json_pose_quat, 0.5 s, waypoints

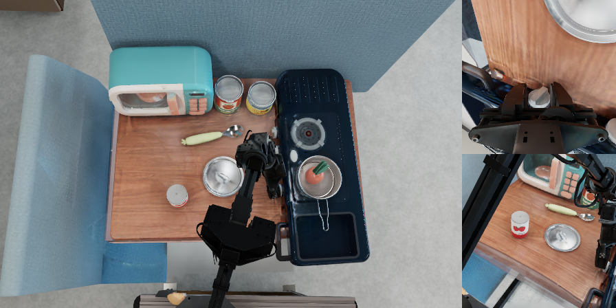R 310 -149 27, -43 -33 -84, 88 7 -48, 27. Camera 147 3 911, 26 -6 -96, 2 -100 6
{"arm": {"position": [0.310, -0.149, 0.027], "rotation": [0.059, -0.625, -0.728, 0.276], "gripper": 0.027}}

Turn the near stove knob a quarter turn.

{"arm": {"position": [0.306, -0.150, 0.028], "rotation": [-0.060, -0.666, -0.728, 0.149], "gripper": 0.000}}
